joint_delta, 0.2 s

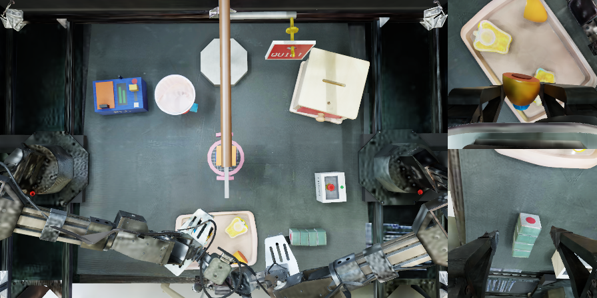R joints 31 16 7 3 74 18, -213 -150 94, 4 -14 -99, 97 24 1, 59. L joints -22 13 16 -1 42 10, -170 54 85, -15 -28 -95, -85 53 -3, 33. Camera 19 -3 861, 4 0 -100, 0 -100 0

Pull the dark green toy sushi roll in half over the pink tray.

R514431600513458551501 L509551408508602519468
